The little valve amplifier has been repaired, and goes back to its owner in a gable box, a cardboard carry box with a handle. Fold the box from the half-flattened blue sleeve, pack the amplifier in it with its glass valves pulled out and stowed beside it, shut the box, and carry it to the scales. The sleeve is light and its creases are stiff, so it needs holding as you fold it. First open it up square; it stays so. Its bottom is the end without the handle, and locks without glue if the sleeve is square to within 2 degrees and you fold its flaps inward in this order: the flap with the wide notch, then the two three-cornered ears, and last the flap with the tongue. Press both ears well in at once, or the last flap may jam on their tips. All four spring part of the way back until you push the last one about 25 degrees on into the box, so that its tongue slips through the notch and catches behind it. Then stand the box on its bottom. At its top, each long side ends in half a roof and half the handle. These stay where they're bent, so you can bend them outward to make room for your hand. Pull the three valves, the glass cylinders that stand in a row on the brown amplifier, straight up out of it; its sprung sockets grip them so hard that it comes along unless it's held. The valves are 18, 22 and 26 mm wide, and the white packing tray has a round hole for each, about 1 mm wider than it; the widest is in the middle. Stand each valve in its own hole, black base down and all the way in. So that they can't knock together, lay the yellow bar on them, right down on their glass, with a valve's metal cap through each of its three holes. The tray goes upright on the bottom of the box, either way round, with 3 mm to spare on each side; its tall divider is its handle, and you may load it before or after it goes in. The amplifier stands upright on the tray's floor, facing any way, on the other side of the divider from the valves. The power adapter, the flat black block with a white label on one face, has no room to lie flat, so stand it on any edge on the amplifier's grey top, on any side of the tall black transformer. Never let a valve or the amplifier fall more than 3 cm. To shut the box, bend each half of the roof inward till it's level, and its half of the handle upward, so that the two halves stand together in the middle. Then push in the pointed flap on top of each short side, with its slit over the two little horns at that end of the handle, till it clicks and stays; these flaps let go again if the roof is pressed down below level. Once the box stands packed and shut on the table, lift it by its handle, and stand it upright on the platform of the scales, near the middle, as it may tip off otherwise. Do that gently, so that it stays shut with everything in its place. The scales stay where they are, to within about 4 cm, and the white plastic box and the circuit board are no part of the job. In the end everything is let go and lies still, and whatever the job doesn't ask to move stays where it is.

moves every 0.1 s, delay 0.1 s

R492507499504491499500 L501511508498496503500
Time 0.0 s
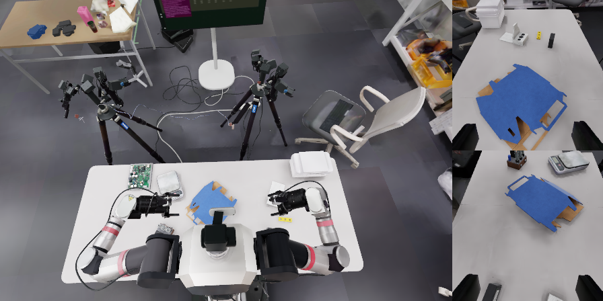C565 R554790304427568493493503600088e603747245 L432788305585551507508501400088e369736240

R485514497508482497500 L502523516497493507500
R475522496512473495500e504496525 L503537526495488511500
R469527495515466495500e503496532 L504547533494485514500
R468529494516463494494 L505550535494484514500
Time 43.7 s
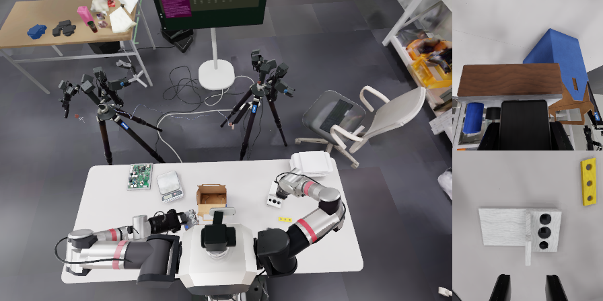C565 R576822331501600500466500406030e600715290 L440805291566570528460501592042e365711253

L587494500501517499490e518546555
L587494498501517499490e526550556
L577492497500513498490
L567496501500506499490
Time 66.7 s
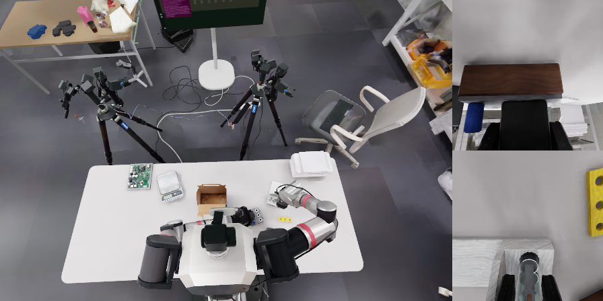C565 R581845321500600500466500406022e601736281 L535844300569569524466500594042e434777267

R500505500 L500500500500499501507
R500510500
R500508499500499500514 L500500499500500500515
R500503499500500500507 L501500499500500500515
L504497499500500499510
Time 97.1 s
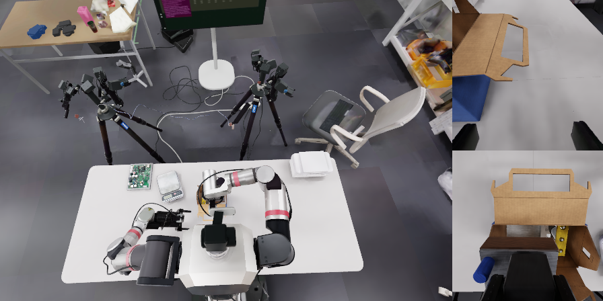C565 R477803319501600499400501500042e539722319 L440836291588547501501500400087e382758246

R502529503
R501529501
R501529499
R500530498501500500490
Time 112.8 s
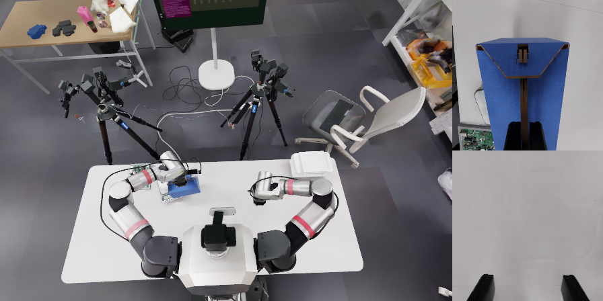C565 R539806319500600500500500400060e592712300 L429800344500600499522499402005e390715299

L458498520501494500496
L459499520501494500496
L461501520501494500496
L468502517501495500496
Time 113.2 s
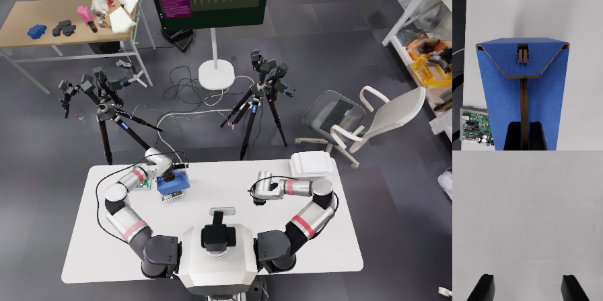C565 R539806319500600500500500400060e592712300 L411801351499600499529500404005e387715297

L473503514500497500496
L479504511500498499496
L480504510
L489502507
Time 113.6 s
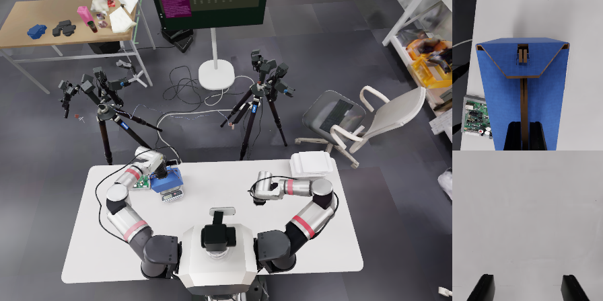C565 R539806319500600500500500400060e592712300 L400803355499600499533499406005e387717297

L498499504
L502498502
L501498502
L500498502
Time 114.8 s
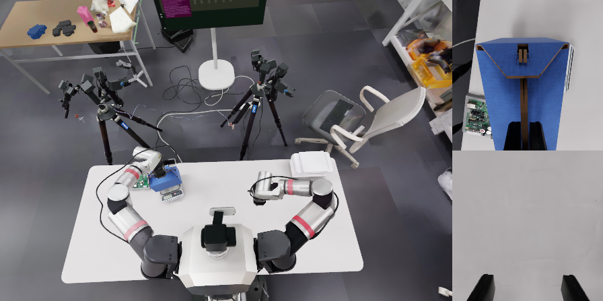C565 R539806319500600500500500400060e592712300 L399804357500600500533500406005e388719297

L498513498
L498511500
L499511500
L498507499
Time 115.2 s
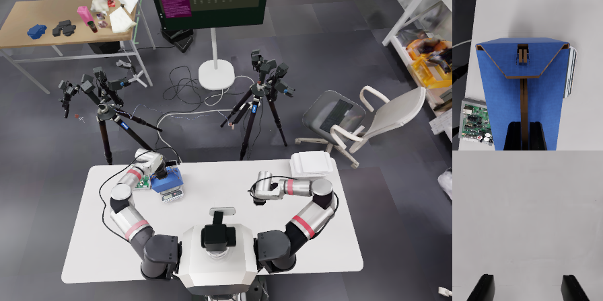C565 R539806319500600500500500400060e592712300 L399809357500600500534500406005e389721298

L498505498
L498503498
L498503498
L498503498
L498503498
L498503498
L498502498
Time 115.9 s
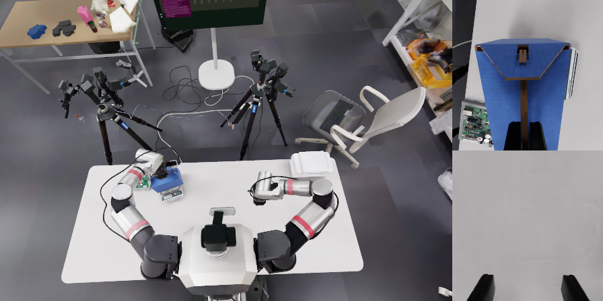C565 R539806319500600500500500400060e592712300 L399810357500600500534500406005e389722298

L498501498
L499501498
hold
hold
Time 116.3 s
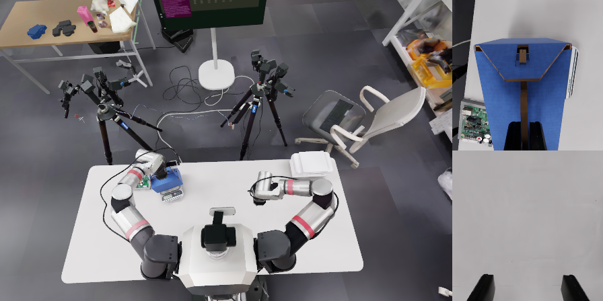C565 R539806319500600500500500400060e592712300 L399810356500600500533500406005e389722298

hold
L500500500500499500524
L500500500500499500524
L501499501500500500518
L501499502
L501499502
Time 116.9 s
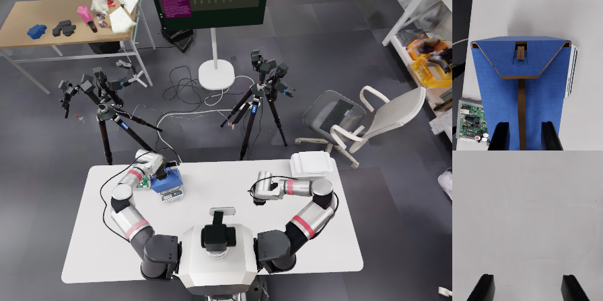C565 R539806319500600500500500400060e592712300 L398811356499600499534500406028e389722298

L502499501
L502499501
L501489501
L500479500
L501473497
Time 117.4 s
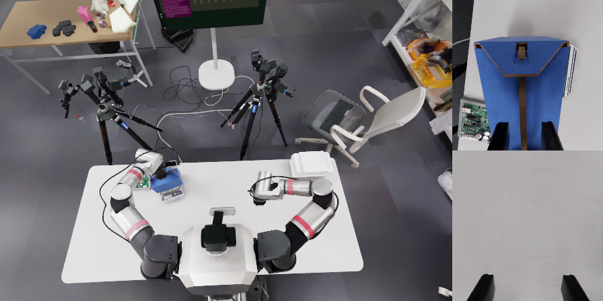C565 R539806319500600500500500400060e592712300 L399808356499600499534500406028e388720298

L504473493
L508481478
L511489465
L512495451
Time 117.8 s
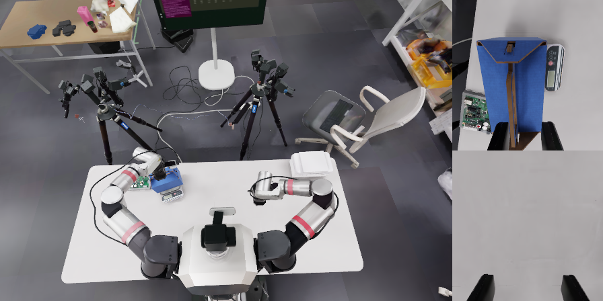C565 R539806319500600500500500400060e592712300 L401799350500600500535500406028e383713293

L514496445
L514496443
L514495444
L511496456
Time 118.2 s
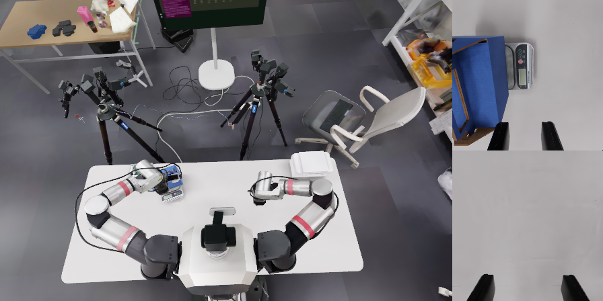C565 R539806319500600500500500400060e592712300 L408796329500600500535500406028e375706282

L508498468
L504499484
L501500494
hold
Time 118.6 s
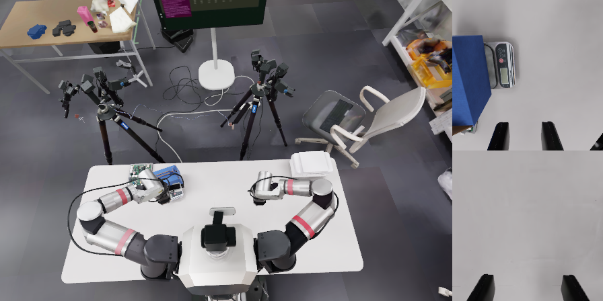C565 R539806319500600500500500400060e592712300 L411795318500600500534500406028e372703277

hold
hold
hold
hold
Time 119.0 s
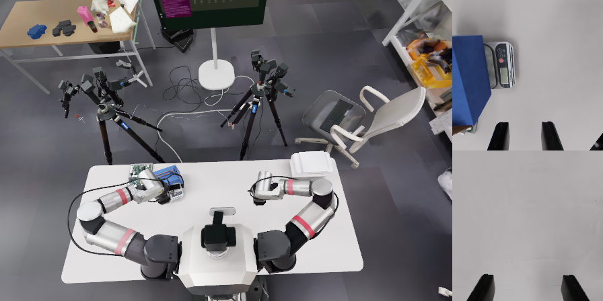C565 R539806319500600500500500400060e592712300 L411795318500600500534500406028e372703277

hold
hold
hold
hold
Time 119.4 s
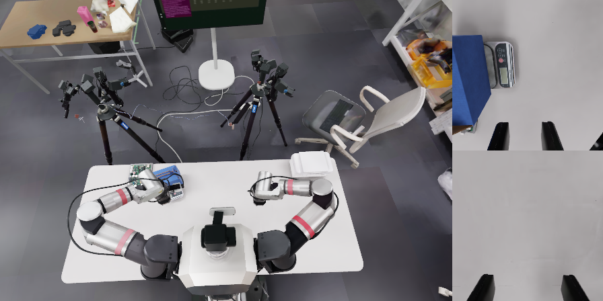C565 R539806319500600500500500400060e592712300 L411795318500600500534500406028e372703277

hold
hold
hold
hold
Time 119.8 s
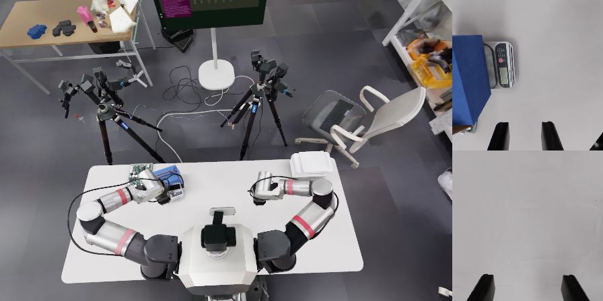C565 R539806319500600500500500400060e592712300 L411795318500600500534500406028e372703277

done
